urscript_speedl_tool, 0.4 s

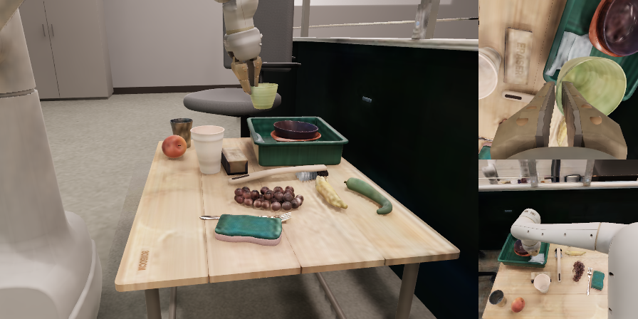R 32 143 992, 19 98 9, 90 -21 39, 6. Camera 361, 0 33 94, 100 0 0

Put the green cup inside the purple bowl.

speedl(in_tool([0.099, 0.234, 0.119, -0.01, 0.03, -0.18]), a=5)
rq_move(255)
